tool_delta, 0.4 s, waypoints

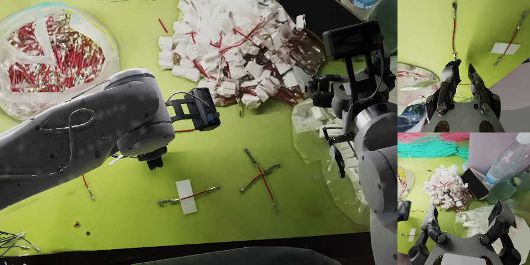R 205 812 296, -20 54 82, 97 -1 24, 121. L -82 969 186, -1 100 0, 34 0 -94, 15. Camera 1007, 0 98 22, 100 0 0

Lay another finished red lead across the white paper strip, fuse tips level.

L505476499500500495501
